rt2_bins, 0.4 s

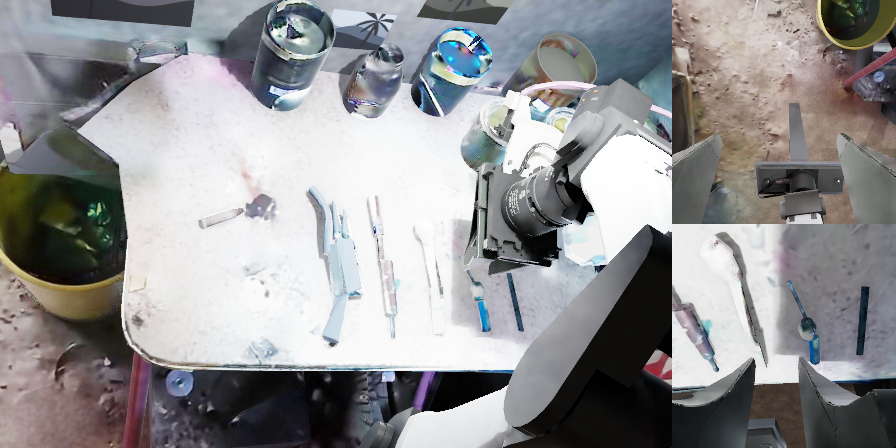R 224 -382 72, 17 -1 -98, -18 -98 -2, 32. L 277 272 315, 46 1 -89, 0 -100 -1, 87. Camera -3 7 711, 37 -31 -88, -12 -95 28

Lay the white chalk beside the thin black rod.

0 141 171 129 128 133 92 160 128 128 128 128 128 128 0
